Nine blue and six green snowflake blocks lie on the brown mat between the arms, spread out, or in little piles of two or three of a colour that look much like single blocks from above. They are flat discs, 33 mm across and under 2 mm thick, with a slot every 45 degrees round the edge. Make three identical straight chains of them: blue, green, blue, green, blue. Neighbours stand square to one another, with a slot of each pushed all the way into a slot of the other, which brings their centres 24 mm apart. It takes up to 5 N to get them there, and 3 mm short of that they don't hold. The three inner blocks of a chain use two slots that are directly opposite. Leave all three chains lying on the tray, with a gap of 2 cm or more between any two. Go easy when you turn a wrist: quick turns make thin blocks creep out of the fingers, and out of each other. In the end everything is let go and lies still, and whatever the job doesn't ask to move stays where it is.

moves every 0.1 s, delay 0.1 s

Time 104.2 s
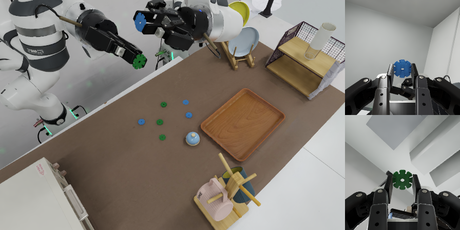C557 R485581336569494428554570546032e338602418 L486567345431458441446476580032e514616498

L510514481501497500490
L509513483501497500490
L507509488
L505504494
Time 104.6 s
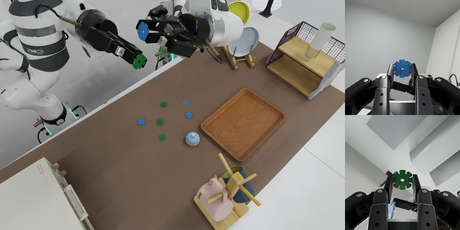C557 R485581336569494428554570546032e338602418 L487570341433458439444475579032e514617496

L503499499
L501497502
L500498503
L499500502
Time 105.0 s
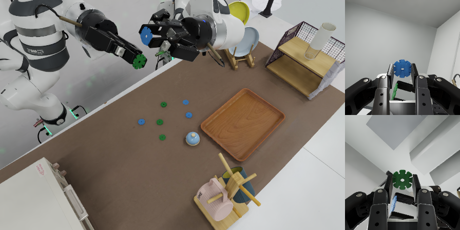C557 R485581336569494428554570546032e338602418 L489570339433458439444475579032e515619494

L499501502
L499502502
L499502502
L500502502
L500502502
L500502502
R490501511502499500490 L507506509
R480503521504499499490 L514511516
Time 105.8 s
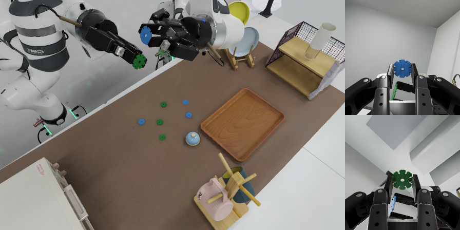C557 R485581337569494428554570546032e337602419 L489570339433458439443475579032e515618494

R471504530505498499490 L519513522
R467512536509496497490 L522515528503501499490
R465520538513495496490 L523517531506502497490
R469524534514494496490 L519516530507502496490
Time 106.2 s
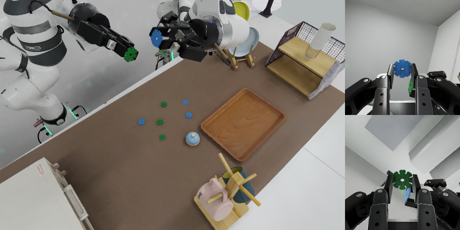C557 R479582343570497428555566551032e331604423 L494574343433460437442475578032e516615499

R474533528515494496490 L517520531509502495490
R478539523517494496490 L516524531511503494490
R483540519517494496490 L514524530511503494490
R486543516518494496490 L514526530511503494490
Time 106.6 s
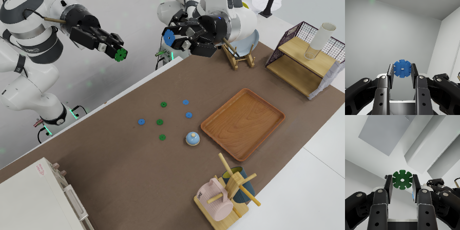C557 R471591351572505431555556562032e321608427 L500579350431468435441473576032e517610507

R488544514518494496490 L513528530512503494490
R489541512518495496490 L512527529512503495490
R490542510519496495490 L511528529512503495490
R491542509520496495490 L511529530512502494490
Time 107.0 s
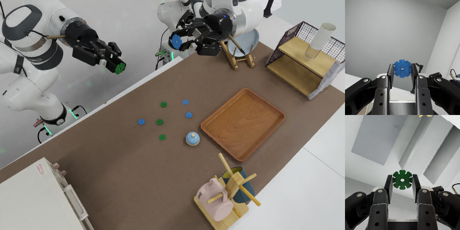C557 R468604354575514435554544572032e315610427 L504587356429479433440470574032e517607514

R493538508519497495490 L509527528511502495490
R493539507519497496490 L509528529512502495490
R494540508520498496490 L509529530512502495490
R495535508518498497490 L508527528512502495490
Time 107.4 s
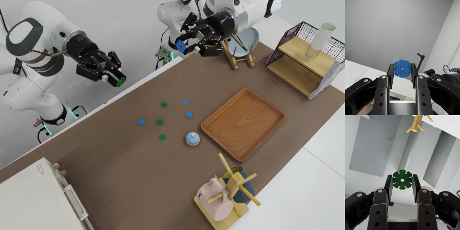C557 R466618354576524439554530579032e312612425 L507595362428490432438467571032e517605520

R495537508519499497490 L508528529512502495490
R495538507520499497490 L508530529512501495490
R495533506518500497490 L507526526511501495490
R496535507519501498490 L507528528512501495490
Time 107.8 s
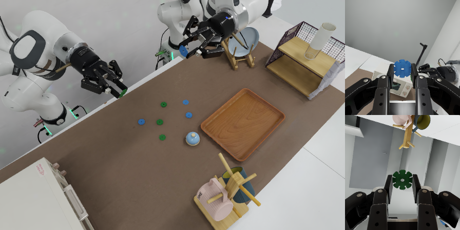C557 R464631355575535444554516583032e309612422 L509604369427502431435464568032e516603526

R496536508520502499490 L507530529513501495490
R497531507518502499490 L507526526512501496490
R498533507518503500490 L508527527512500495490
R499536506519504501490 L508529529512500495490
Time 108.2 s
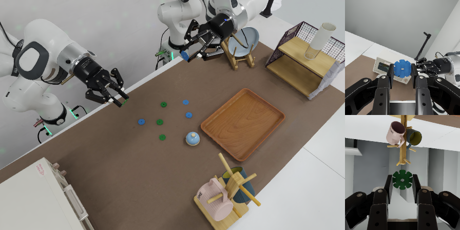C557 R463643356574545450555502583032e308613418 L510613375428514432433462564032e515602530

R501530505517504501490 L507524525511500496490
R503533506518504502490 L508527527512499495490
R506536506519505502490 L509529528513499495490
R508530505517505502490 L508524524511499496490
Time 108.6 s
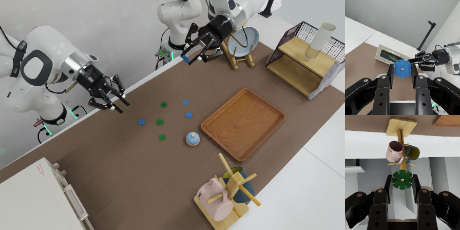C557 R462654358571555455559490580032e307613414 L511622381429525434430461560032e514601535

R511534505518506504490 L509526526512498495490
R514538504519507505490 L509529527513498494490
R515531503516506505490 L508523523511498495490
R518535503516507506490 L508525525511497495490
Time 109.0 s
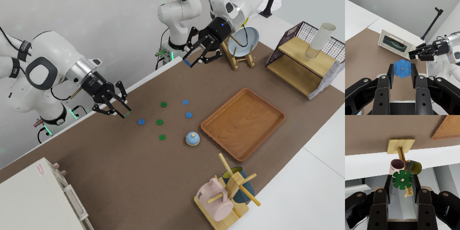C557 R461665360566565462564479574032e308612409 L513631387431536437428460556032e513601539

R519538503517509507490 L509529526512497494490
R518529501514508505490 L508523522510497495490
R520531501514509506490 L509525524511496494490
R522533500516510508490 L509528526512496493490
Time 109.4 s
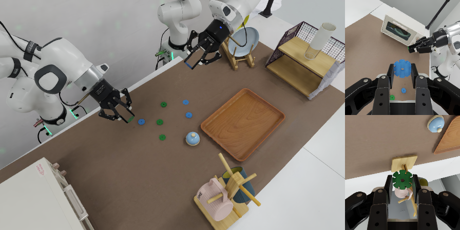C557 R462677362559574468570473566032e314609405 L515640393434546441425460552032e512600542

R521524498513508507490 L508522521510496495490
R524527498513509508490 L509525523511496495490
R525530498513511509490 L510528525512495493490
R523524497510510508490 L509522521510496494490
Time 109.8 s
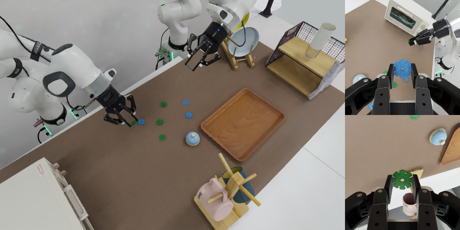C557 R463687364551582475577470556032e320606402 L516649399438556445421460547032e510600545

R524528497511511509490 L509524523510495494490
R524531497512512511490 L510527525511495493490
R522524496509510509490 L509522521510495494490
R523527496509511510490 L509524523510495494490
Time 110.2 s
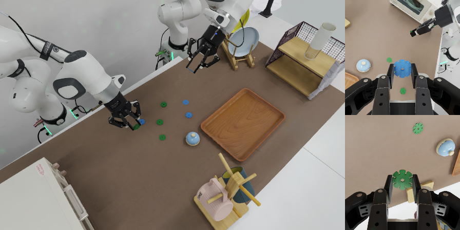C557 R465696365541590482584471545032e330603399 L518658405444566450418462542032e509600548

R523531496510513512490 L510526525511495493490
R521525496508511510490 L510520521509495494490
R522528495507512511490 L510523522510495493490
R522531495507513513490 L511526525511494492490
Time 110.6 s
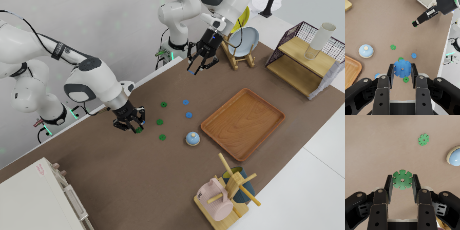C557 R466705366530595489591476534032e340601398 L520666411449574455415464538032e507601550

R520524494506511510490 L510520520509494494490
R521527493506512512490 L510523522509494493490
R520531493506513514490 L511526525510494492490
R519525492504511511490 L510520521509495493490
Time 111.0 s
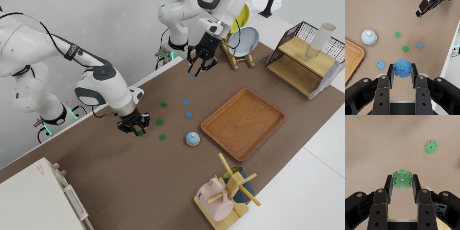C557 R466714367518598495596484523032e351601398 L522675417456581461411467533032e506601552

R520528492503512513490 L510522522509494492490
R519532492504513515490 L511525524510494491490
R518525492503511512490 L510519519508494493490
R520530491500508508490 L510523521509494492490
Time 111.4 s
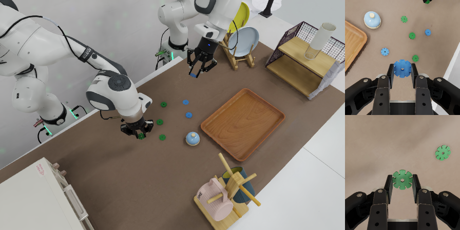C557 R466722368505600501599495512032e362601399 L523683424463587468408472528032e504601553

R520536491499505504490 L511526522509493491490
R517530493498503503490 L510520518508494492490
R518527492498502501490 L510524519508494492490
R519525492 L511527520509494491490
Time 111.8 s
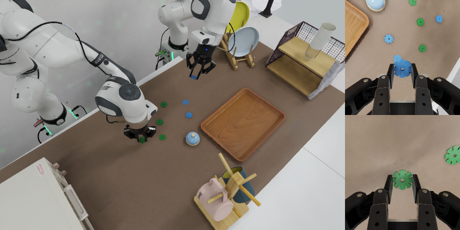C557 R466730367498600503600501507032e372603401 L525692429471592475406476524032e502601553

R520518493 L510521516507494492490
R519515493 L509525515508493491490
R519513493497499499490 L510529515509493490490
R519510493498499498490 L509523511507494492490
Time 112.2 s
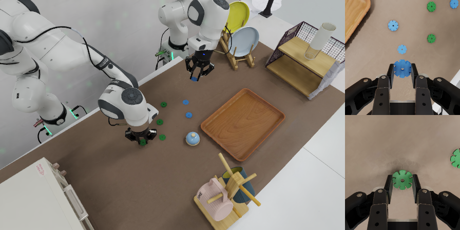C557 R467735367498600503600502506032e375604401 L526701435479596483404482520032e501601553

R518507493 L509528510508494491490
R518506493 L510533509509494490490
R517505493 L509527505507494492490
R517505493 L507532502508494492490
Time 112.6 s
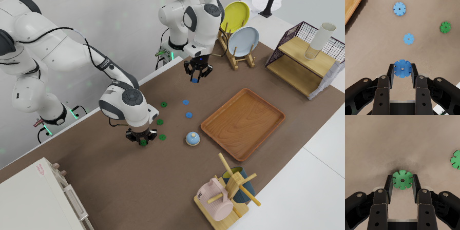C557 R467736367498600503600502506032e377605401 L527710440489599490402490516032e500601551

R517505493 L508537500509494491490
R515505493 L508530498508494492490
R512504494 L506533495506495495490
R507503496 L506532493504495497490
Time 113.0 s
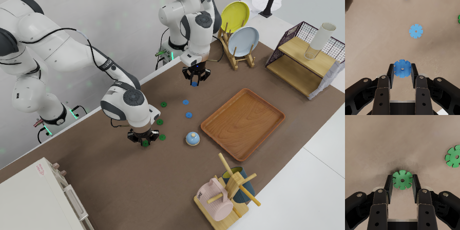C557 R470737366500600502600500507032e379605402 L528720442497600498401498513032e501601546

R503501498 L506531493503496497490
L506529493502496498490
R498497500 L504525493501496499490
R498497501 L504521493500496499490
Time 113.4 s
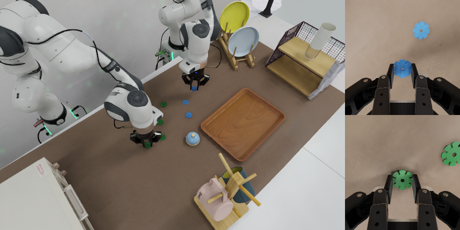C557 R472738365499600501600501507032e382606402 L528729443500600500401500513032e504601540

R497497501 L505517493500496499490
R497497501 L505514493500496499490
R498497501 L504512492500496499490
R498497502 L504511492500496500490
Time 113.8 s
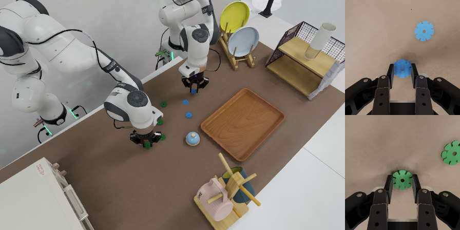C557 R472738365499600501600501507032e382606402 L529734443500600500401500512032e506601536

R498497502 L504510492500497500490
R498497502 L504509493500497500490
R498497502 L504509493500497499490
R498497502 L505507493500497499490
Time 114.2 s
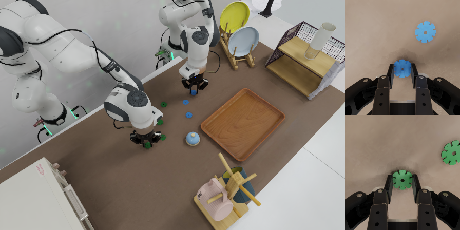C557 R472738365499600501600501507032e381606402 L528736443500600500401500512032e507601535

R497498502 L505505493500496499490
R496500502 L504503493500496499490
R496501502 L504502492500496499490
R496501501 L504501492500496500490
